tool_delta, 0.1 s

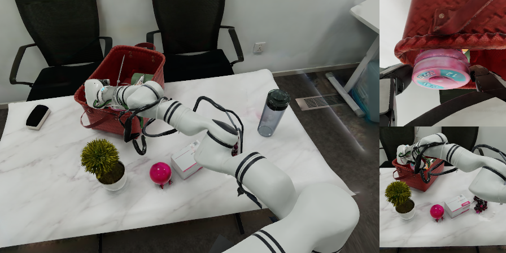R -255 661 638, 32 64 70, -92 3 39, 74, tips 46 39 153, 45 139 164, 17 89 88, 0 92 82, -18 95 79. Camera 849, 0 79 61, 100 0 0

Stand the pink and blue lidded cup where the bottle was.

R460500469499500501457
